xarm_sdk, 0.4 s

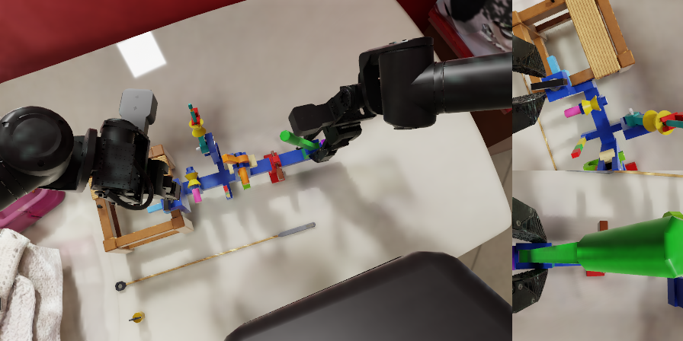R 376 -179 95, 1 29 -96, 100 -3 0, 30. L 353 157 217, 0 -1 -100, -38 -92 1, 20. Camera 168 29 942, 23 -8 -97, -33 -94 0
right.set_servo_cartesian([376.3, -178.8, 95.4, -179.9, -16.9, 88.3])
right.set_gripper_position(268)
left.set_servo_cartesian([353.3, 157.4, 217.0, 179.6, -0.2, -22.5])
left.set_gripper_position(181)

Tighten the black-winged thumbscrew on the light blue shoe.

right.set_servo_cartesian([386.6, -177.9, 95.4, -180.5, -16.8, 89.4])
right.set_gripper_position(0)
left.set_servo_cartesian([353.3, 157.3, 216.9, 179.6, -0.3, -22.4])
left.set_gripper_position(177)
